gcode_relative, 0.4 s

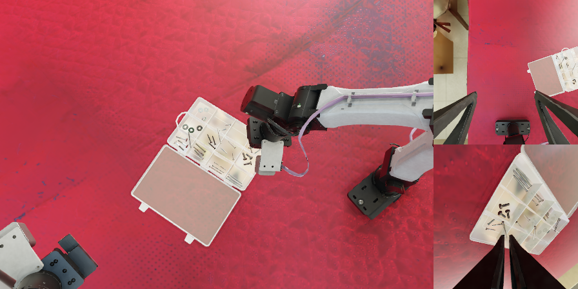R 272 -109 65, 18 27 -95, 55 77 32, 7. L 277 353 299, 44 -1 -90, 1 -100 2, 90. Camera 125 126 923, 23 -18 -96, -62 -79 0

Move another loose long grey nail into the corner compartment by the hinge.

T1 G91 G1 X-0.1 Y0.1 Z-1.3 A0.0 B0.0 C-0.2 S5.6
